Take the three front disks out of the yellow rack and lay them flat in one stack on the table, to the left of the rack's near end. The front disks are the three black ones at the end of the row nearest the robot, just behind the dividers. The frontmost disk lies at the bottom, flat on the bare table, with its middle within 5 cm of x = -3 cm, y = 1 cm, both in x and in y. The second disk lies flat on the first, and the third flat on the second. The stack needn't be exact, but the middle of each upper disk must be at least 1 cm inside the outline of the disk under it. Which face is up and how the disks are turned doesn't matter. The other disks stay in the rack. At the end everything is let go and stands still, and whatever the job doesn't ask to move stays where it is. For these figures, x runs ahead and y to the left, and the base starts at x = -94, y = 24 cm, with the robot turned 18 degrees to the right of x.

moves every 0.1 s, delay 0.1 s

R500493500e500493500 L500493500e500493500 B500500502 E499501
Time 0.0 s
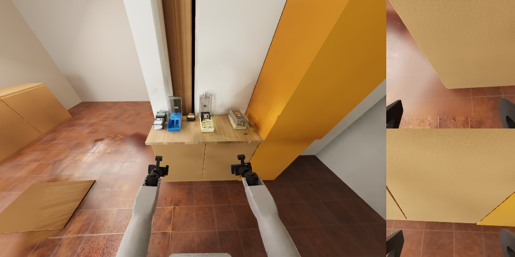C540 R581684365506559581599487503090e576658213 L436689364492561579599514500089e446658212 E500540

R501488499e500486499 L499484501e500486500
R501482499e500480499 L499478501e499480501
R501479499e501477499 L499476501e499477501
R501479499e501477499 L499475501e499477501
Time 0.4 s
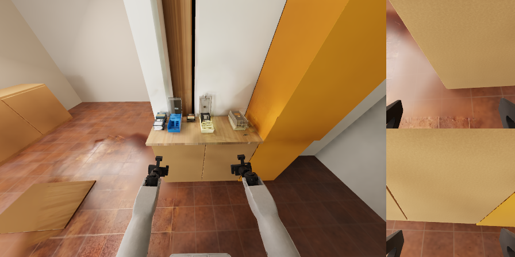C539 R586677366505559581599487503090e582651214 L441682364491561579599514500089e452651213 E500540

R501478499e501477499 L499475501e500477501
R502479499e501477499 L499476501e500477501
R502478499e501477499 L498475501e499477501
R502478499e501477499 L499475501e499477501
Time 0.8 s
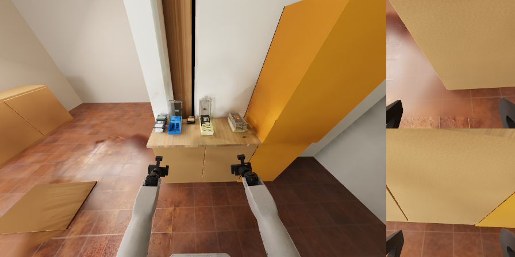C539 R585681368505559581599487503090e581654216 L440686366491561579599514500089e451654215 E500540

R501479499e501477499 L499476501e499477501
R501479499e501477499 L499475501e500477501
R502479499e501477499 L499475501e499477501
R502478499e501477499 L498475501e499477501
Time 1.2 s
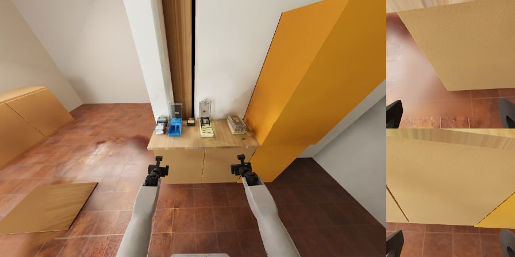C540 R584682363505559581599487503090e579656211 L438687362492561579599514500089e449656210 E500540

R502479499e501477499 L498475501e499477501
R502478499e501477499 L499475501e499477501
R502478499e501477499 L499475501e499477501
R502479499e501477499 L499475501e500477501
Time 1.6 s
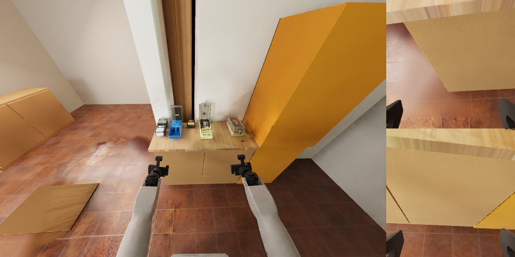C539 R583680365505558581599487503090e579654213 L437685363491561579599514501089e449654212 E500540

R502479499e501476499 L499475501e500476501
R502479499e501476499 L498475501e499476501
R502479499e501477499 L498475501e499477501
R502479499e501477499 L499476501e499477501
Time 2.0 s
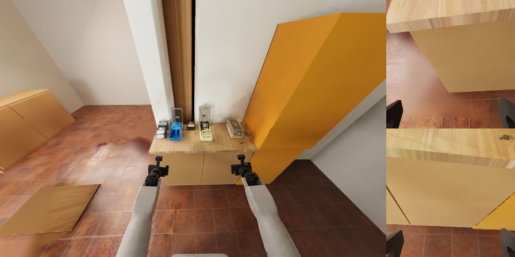C539 R585679368505558581599487504090e582653215 L440684365491561579599514501089e452653214 E500540

R502479499e501477499 L499476501e499477501
R502479499e501477499 L499476501e499477501
R502479499e501477499 L499475501e500477501
R502478499e501477499 L499475501e500477501
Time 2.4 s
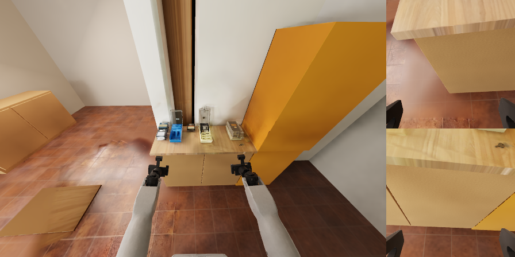C540 R584682366506558581599487502090e578656213 L439687365492561579599514499089e448655213 E500540

R501478499e500477499 L499475501e500477501
R500478499e500477499 L499476501e499477501
R500478499e500477499 L498476501e499477501
R501481499e500480500 L498479501e499480501
